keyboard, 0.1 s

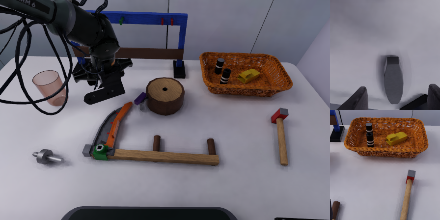R 281 165 129, 1 50 87, 100 -2 0, 100. L -178 376 447, -24 87 43, -87 0 -49, 54. Camera 439, 2 76 65, 100 -3 0

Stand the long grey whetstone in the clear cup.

L> a1 f6 w3 x10
